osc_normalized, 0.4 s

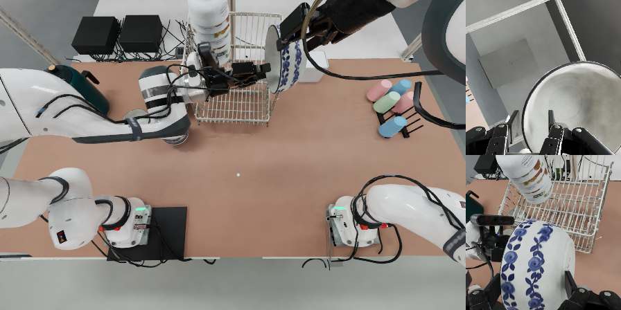R 305 -112 650, 38 39 -84, 29 -91 -30, 77. L 350 -73 540, 8 -98 20, -42 15 90, 40. Camera -55 18 936, 36 1 -93, -1 -100 -2

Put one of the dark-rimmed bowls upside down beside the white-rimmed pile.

[0.000, 0.000, 0.003, 0.000, 0.000, 0.000, 0.16, 0.000, 0.000, -0.002, 0.000, 0.000, 0.000, 0.11]
